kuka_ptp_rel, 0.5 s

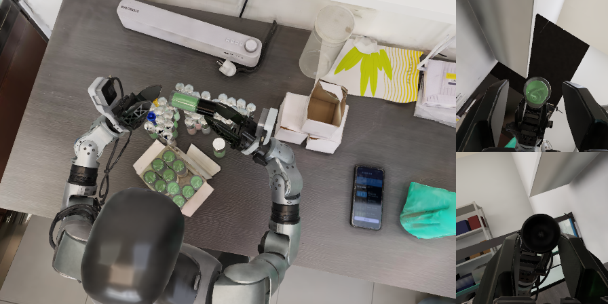R joints -39 -21 -1 -3 63 27 54, 304 -17 295, 23 86 46, 93 -6 -36, 29. L joints -30 31 7 1 -88 31 -51, 310 101 294, 37 -66 66, -86 4 51, 45. Camera 81 -98 975, 22 5 -97, 23 -97 0

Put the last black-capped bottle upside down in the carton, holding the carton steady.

R: PTP_REL {A1 0.03, A2 -0.07, A3 -0.01, A4 -0.12, A5 0.06, A6 0.04, A7 -0.09}
R: GRIP(9.5)
L: PTP_REL {A1 -0.38, A2 -3.21, A3 -2.34, A4 -3.67, A5 0.85, A6 -2.03, A7 4.45}
L: GRIP(46.8)
